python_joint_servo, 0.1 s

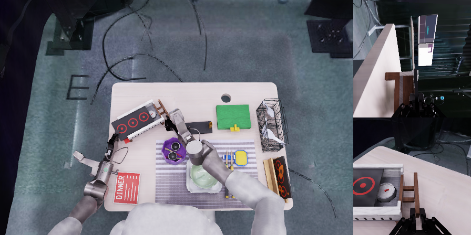R joints 29 20 -66 -68 42 5 -17, 535 3 47, 76 43 -48, 50 -87 0, 8. L joints 7 30 33 -72 -119 -6 -38, 457 225 66, 97 -26 0, 0 -1 100, 6. Camera 74 -17 1281, 35 -1 -94, -1 -100 1
right.servo_j([0.499, 0.357, -1.160, -1.195, 0.736, 0.089, -0.293])
right.gripper.move(0.008)
left.servo_j([0.127, 0.529, 0.569, -1.256, -2.083, -0.100, -0.665])
left.gripper.move(0.006)

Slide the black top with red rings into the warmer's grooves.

right.gripper.move(0.000)
left.servo_j([0.128, 0.534, 0.568, -1.264, -2.082, -0.093, -0.654])
left.gripper.move(0.021)
